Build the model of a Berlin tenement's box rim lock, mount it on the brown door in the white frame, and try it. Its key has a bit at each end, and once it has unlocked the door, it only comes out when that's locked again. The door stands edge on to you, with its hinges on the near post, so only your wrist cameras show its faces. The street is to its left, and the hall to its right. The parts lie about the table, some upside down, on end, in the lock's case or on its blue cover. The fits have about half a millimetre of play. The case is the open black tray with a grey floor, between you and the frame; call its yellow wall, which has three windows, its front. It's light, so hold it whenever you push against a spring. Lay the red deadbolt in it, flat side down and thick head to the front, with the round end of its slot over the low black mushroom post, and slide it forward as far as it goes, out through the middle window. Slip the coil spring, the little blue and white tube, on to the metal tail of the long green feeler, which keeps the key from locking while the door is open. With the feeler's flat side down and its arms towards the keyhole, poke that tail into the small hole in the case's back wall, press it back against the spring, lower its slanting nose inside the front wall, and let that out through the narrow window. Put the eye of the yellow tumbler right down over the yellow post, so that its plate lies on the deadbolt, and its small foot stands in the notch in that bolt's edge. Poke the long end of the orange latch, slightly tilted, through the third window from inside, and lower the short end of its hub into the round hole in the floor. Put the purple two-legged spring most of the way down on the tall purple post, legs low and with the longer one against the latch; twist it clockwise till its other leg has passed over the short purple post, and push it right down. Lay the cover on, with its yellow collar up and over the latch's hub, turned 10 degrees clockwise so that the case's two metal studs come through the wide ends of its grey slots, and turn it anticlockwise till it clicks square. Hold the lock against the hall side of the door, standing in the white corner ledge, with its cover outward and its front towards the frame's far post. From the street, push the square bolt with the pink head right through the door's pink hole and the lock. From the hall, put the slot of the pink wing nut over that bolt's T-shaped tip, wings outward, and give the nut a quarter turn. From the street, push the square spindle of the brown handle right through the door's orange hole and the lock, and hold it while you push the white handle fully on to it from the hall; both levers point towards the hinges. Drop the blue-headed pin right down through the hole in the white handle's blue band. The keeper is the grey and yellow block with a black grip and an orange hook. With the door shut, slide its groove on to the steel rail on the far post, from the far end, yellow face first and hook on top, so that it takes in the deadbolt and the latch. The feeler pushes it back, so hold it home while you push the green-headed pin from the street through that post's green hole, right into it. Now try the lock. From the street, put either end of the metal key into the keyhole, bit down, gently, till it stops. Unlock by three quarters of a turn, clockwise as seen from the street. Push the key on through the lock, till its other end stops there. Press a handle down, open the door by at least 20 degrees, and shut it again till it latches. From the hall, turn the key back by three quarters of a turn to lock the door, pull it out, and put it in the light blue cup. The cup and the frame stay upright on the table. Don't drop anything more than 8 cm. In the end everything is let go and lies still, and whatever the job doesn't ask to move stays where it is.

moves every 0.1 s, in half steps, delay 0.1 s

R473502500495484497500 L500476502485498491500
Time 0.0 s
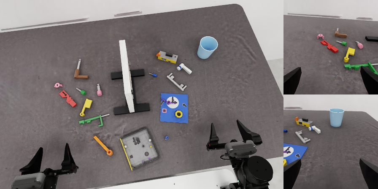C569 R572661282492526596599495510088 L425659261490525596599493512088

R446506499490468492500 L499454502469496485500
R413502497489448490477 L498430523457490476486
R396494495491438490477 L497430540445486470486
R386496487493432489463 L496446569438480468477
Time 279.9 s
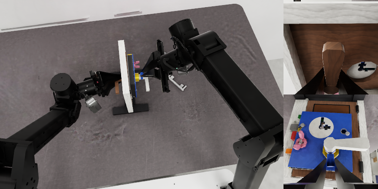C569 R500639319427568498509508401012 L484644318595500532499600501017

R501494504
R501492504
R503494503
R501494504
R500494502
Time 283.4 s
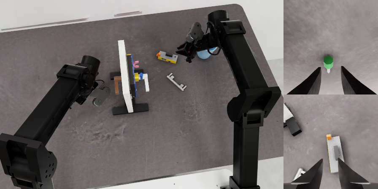C569 R537666360432570522538509592021 L438679317470594517444497417030

R483552515513488495500 L502496510
R483538506 L500496510
R490524500 L500496510
R496514501 L502498508
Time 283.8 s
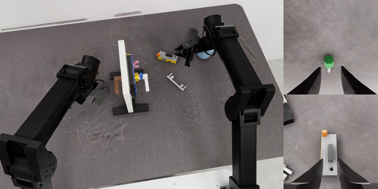C569 R535672362432570523529498596021 L438678317470594518444498417030

R500510500 L501500504
R500508500
R500510498
R500510498
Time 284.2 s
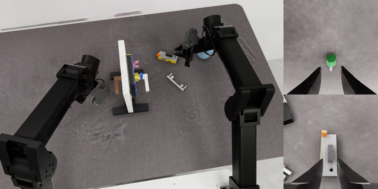C569 R535673362432570523529497596021 L438678318470593519444499417030

R500508498
R500506500
hold
hold
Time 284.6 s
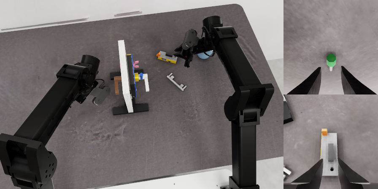C569 R535674362432570522530498595021 L438678318470593519444499417030

hold
hold
R486512503502498500500 L493518504
R473526509504498501500 L488536509
R471528509 L486538510
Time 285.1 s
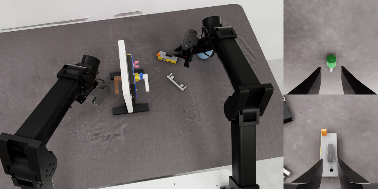C569 R535675362432570523530498596021 L438680318470593519443499418030

R477524508 L489526507
R487514507 L495514505
R496510507 L497510503
R497504505 L496506501
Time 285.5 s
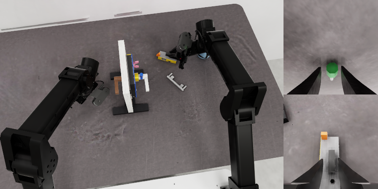C569 R531679363432569523529497596021 L436685320470593519443499418030

R497500503 L498502500
R496500501502500500478 L498502500502500500470
R498500500502500500478 L500502500501500498470
R498500500500500500490 L500500500500500498483
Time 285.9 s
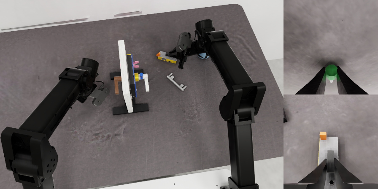C569 R530679364432569523529497596010 L436686320470593519443499418016

R498500500500500500491 L500498500500500498486
R498500500500500500491 L500498498500500500486
L500500498500500500486
hold
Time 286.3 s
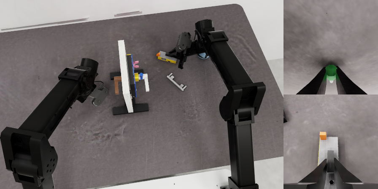C569 R530679364432570523529497596010 L436686320470593519443499418015

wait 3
R500474498 L502472500
R501450498 L502444500501498498490
R515448476501488496491 L510444506515468484490
R530460454501478494491 L517464510524440471490
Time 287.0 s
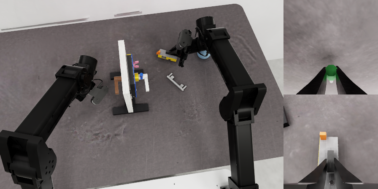C569 R530675363432570523528496596010 L436680320471593521445501416015

R540472439500470492491 L519484512527420460490
R540468437503468495491 L520486514529414458490
R537468431504466499491 L523482519528412456490
R538468429504466501491 L526478522528412454490
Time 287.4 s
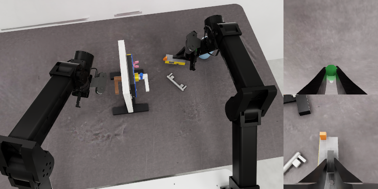C569 R538671354433574512512495599010 L439676322481595524491522403015

R555472431503472503491 L526476522523412451490
R572478431501478506491 L524476523521410450490
R587492435499488506491 L524476523519410450490
R594504440498494507491 L526478522516412449490
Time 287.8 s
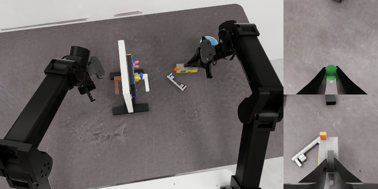C569 R550668341432574502497495600010 L444673325493595529549529418015

R591510443498500507491 L527476524514412447490
R588512439496504509491 L525476527511412446490
R569510446498506509491 L525478527509412446490
R556510451500506508491 L525480527507414445490
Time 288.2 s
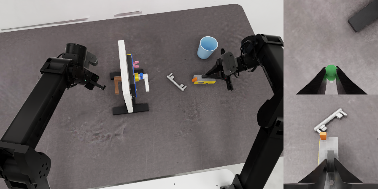C569 R568672331431572500499499600010 L448670329505594534590510458015

R526518473502502508491 L525482527503414444490
R505524488503500505491 L525484527500414442490
R493514498503498505491 L525486527496416441490
R493502498 L523488527495418439490
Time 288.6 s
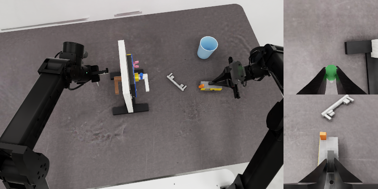C569 R574677326430571502501498600010 L453668332517590539597478510015

R495492497 L521490528491418440490
R495490497 L521490526489418439490
R495490495 L521488526485422438490
R495492495 L519488526482424436490
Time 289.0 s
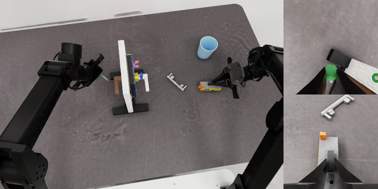C569 R574678326430571502501497600010 L457667334527586543572452551015

R497494495 L517488527480426437490
R499496496 L518490522476428438490
R500496498 L522488521478438446490
L526488520481450455490
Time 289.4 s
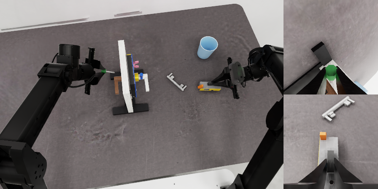C569 R574677326428570502501498600010 L460666337539580546519444581015

L535490516489470474490
L545496514497486488490
L530500511501494498490
L509502510
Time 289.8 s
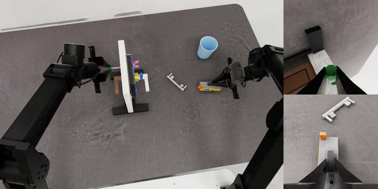C569 R574677326428569502501498600010 L468664338545576548491451587015

L493502512
L495502512
L495502512
L494504510
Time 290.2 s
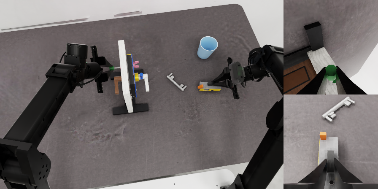C569 R574677326428569502501498600010 L469664338545575548491451587015

L496504507
L497502505
hold
hold
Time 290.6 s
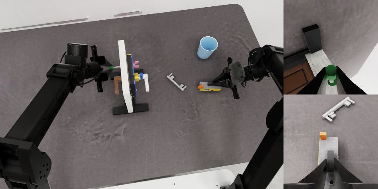C569 R574677326428569502501498600010 L468665339544575549490450586015

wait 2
R500506500
R500512498
R500514498
R500516500
R500518500
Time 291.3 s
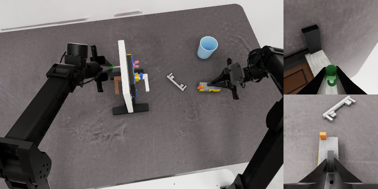C569 R573678325428569502501498600010 L468665340544575549490450586015

R500516500
R500512500
R500508500
R500508500
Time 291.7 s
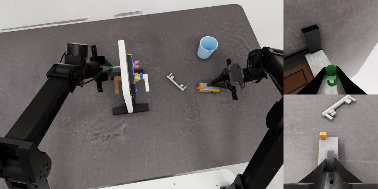C569 R573679325428570502501497600010 L468665340544575549490450586015

R500508500
R500508500
R502504500
R502504500
R502504500
R502504500
R502504500
R502504500
R502504500
R502504500
hold
R500502500
R500500500
R500500500500500500514
R500500500500500500506
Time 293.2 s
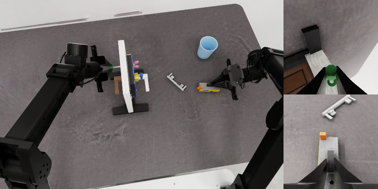C569 R573680325428569502501498600011 L468665340544575549490450586015

hold
R500494498
R499494496
R499494496
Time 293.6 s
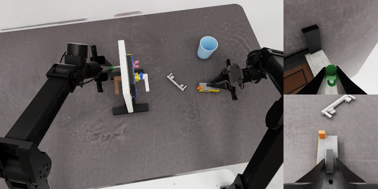C569 R574681326428569502501497600015 L468665340544575549490450586015

R499494496
R518476498
R538456497500500498500
R521438493492496467507
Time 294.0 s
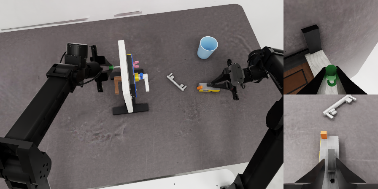C569 R574679325428569502501498600015 L468665340544575549490450586015

R490432484484490436507
R470448489488492417507
R480472493494502411500
R501504504505512419500
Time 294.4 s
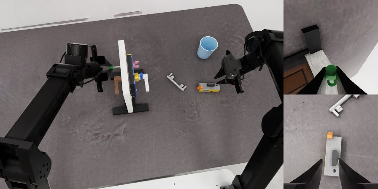C569 R573667324461592494494504600023 L468665340544575549490450586015

R506512517516516430500
R507526521515512459500
R506536517510508483500
R507524513505506497500
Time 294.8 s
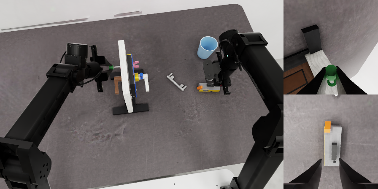C569 R573671324498600499499501600024 L468665340544575549490450586015

R503508512506504501500
R500500510
R499498506
R498496507
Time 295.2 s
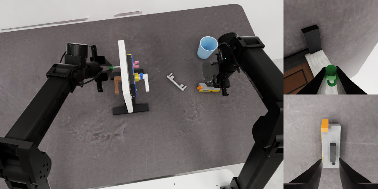C569 R574674325499600500501500600024 L468665340544575549490450586015

R498496507
R499496506
R499498504
hold
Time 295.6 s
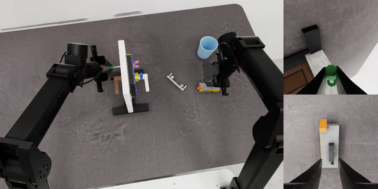C569 R574674325499600501501499600024 L468665340544575549490450586015

hold
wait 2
R498518500
R496536501500498500500
R496538501
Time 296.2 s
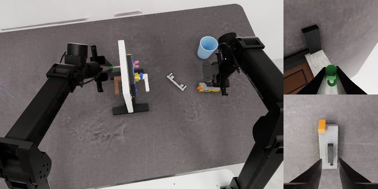C569 R574675325498600502501498600024 L468665340544575549490450586015

R497532503
R498526500
R500520498
R499514496
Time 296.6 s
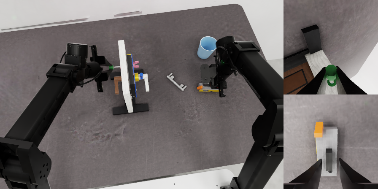C569 R573679326498600503501497600024 L468665340544575549490450586015

R500512498
R499510496498498500475
R499510496498498500475
R499508496498498500488
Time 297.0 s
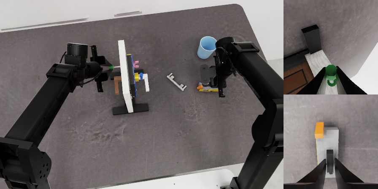C569 R573680326498600503501497600012 L468665340544575549490450586015

R499508496498498499490
R499508496498498499490
R499506496498498500490
R499506496
R500506498
R500506498
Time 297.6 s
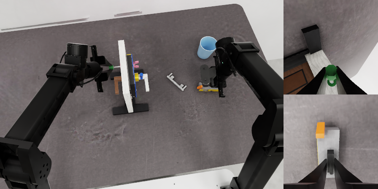C569 R573680326498600503501497600010 L468665340544575549490450586015

R500506498
R500506498
R500506498
R500506498
R500506498
R498478499
R496450499498502500490
R470448536512510514490
R444460572523520527490
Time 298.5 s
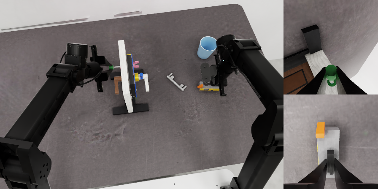C569 R572676327497600503501497600010 L468665340544575549490450586015

R426470590529524536490
R421470596528524540490
R417464597527522543490
R412462596528520545490
